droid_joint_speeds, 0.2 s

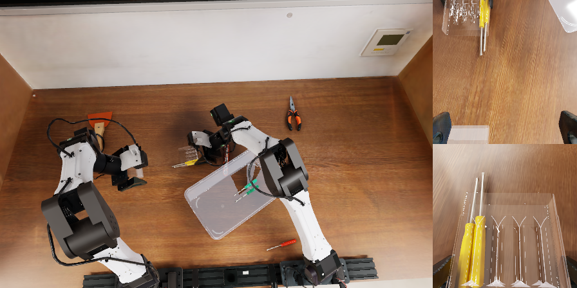R joints 28 146 112 -37 -47 -66, 420 103 15, -15 75 -65, 98 19 -1, 75. L joints 22 105 77 -69 36 104, 323 275 114, 11 -59 -80, -98 -20 1, 82. Camera -1 55 940, 45 -3 -89, -5 -100 1

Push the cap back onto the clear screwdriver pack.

[0.00, 0.00, 0.00, 0.00, 0.00, 0.00, 0.36, 0.33, 0.92, 0.98, -0.33, 0.00, 0.33, 0.01]
